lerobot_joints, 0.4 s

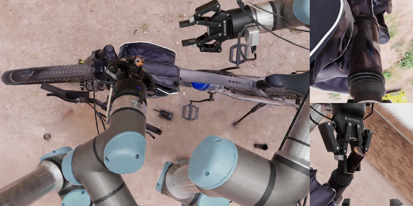R joints 64 -71 66 -11 -36 -30, 516 -94 920, -15 97 -17, 70 22 68, 49. L joints 29 -118 112 -112 -53 -19, 444 41 896, 71 -3 -70, 38 85 35, 35. Camera 299 21 1610, 5 -5 -100, -1 -100 5
{"right_j1.pos": 64.2, "right_j2.pos": -71.3, "right_j3.pos": 66.1, "right_j4.pos": -11.5, "right_j5.pos": -36.2, "right_j6.pos": -29.6, "right_grip.pos": 56, "left_j1.pos": 29.3, "left_j2.pos": -117.5, "left_j3.pos": 111.7, "left_j4.pos": -112.3, "left_j5.pos": -52.7, "left_j6.pos": -18.8, "left_grip.pos": 40}

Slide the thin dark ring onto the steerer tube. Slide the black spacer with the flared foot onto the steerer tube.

{"right_j1.pos": 64.2, "right_j2.pos": -71.3, "right_j3.pos": 66.1, "right_j4.pos": -11.5, "right_j5.pos": -36.2, "right_j6.pos": -29.6, "right_grip.pos": 56, "left_j1.pos": 29.5, "left_j2.pos": -117.6, "left_j3.pos": 112.3, "left_j4.pos": -112.8, "left_j5.pos": -52.8, "left_j6.pos": -18.6, "left_grip.pos": 0}
